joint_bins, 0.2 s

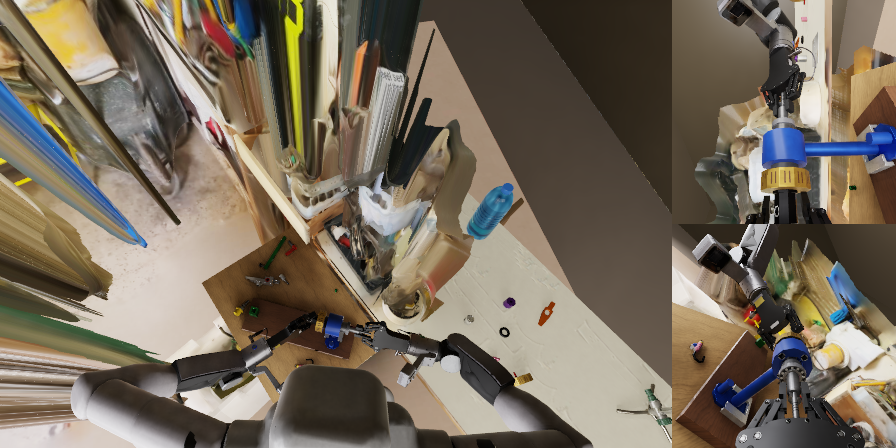R joints 9 61 -55 -97 -17 -50 -7, 291 -51 96, 22 98 -1, 65 -14 75, 16. L joints -45 68 110 -107 41 7 47, 318 85 99, 59 -81 -1, -1 0 -100, 36. Camera 37 12 1202, 47 2 -88, 5 -100 1

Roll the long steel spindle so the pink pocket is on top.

111 121 153 126 32 152 71 47 128 128 128 128 128 128 128 129
